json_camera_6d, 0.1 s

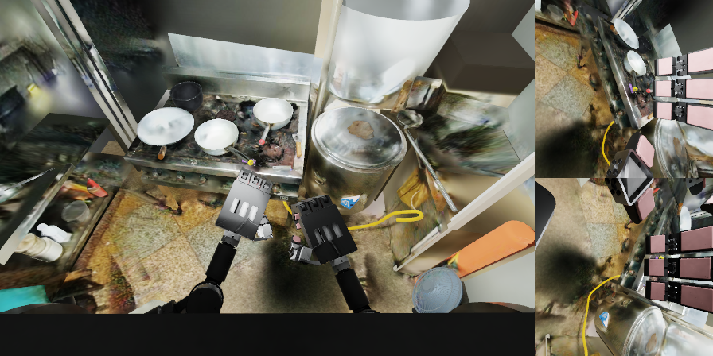R 94 162 793, -90 -10 42, 38 -65 66, 38, tips -24 92 160, -33 129 158, -38 152 135, -35 170 109. L -33 82 812, 79 -4 62, 38 82 -43, 50, tips -24 -98 158, -28 -148 162, -34 -171 140, -33 -188 111. Base. Camera 1107, -1 -59 -81
{"right": {"position": [0.094, 0.162, 0.793], "rotation": [-0.211, -0.755, -0.621, 0.379, -0.649, 0.660], "gripper": 0.038, "thumb": [-0.024, 0.092, 0.160], "index": [-0.033, 0.129, 0.158], "middle": [-0.038, 0.152, 0.135], "ring": [-0.035, 0.170, 0.109]}, "left": {"position": [-0.033, 0.082, 0.812], "rotation": [0.486, -0.577, -0.657, 0.381, 0.816, -0.435], "gripper": 0.050, "thumb": [-0.024, -0.098, 0.158], "index": [-0.028, -0.148, 0.162], "middle": [-0.034, -0.171, 0.140], "ring": [-0.033, -0.188, 0.111]}, "base": [0.000, 0.000, 0.000]}

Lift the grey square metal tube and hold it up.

{"right": {"position": [0.094, 0.170, 0.805], "rotation": [-0.210, -0.755, -0.621, 0.378, -0.648, 0.661], "gripper": 0.038, "thumb": [-0.025, 0.092, 0.160], "index": [-0.033, 0.129, 0.157], "middle": [-0.038, 0.151, 0.135], "ring": [-0.035, 0.170, 0.108]}, "left": {"position": [-0.033, 0.090, 0.823], "rotation": [0.485, -0.577, -0.657, 0.381, 0.816, -0.435], "gripper": 0.050, "thumb": [-0.024, -0.098, 0.158], "index": [-0.027, -0.148, 0.163], "middle": [-0.034, -0.171, 0.140], "ring": [-0.034, -0.187, 0.111]}, "base": [0.000, 0.000, 0.000]}
